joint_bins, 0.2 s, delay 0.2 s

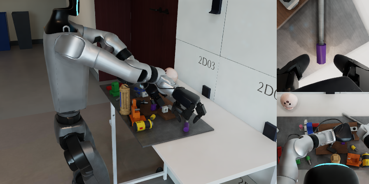R joints -62 -27 69 48 20 71 -18, 380 -227 43, 1 -1 -100, 83 -56 2, 41, tips -17 59 128, -17 109 126, -50 44 59. L joints -80 8 -125 42 7 -2 32, 339 -55 28, 24 2 -97, 5 -100 -1, 12, tips 7 74 121, 9 94 127, 46 41 54. Camera -90 -920 514, 34 85 -40, 93 -37 1

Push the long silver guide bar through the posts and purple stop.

130 133 127 136 127 122 125 129 128 128 128 128 128 128 128 128 128 128 128 128 128 128 128 128 0 128 128 128 128 128 128 128 128 128
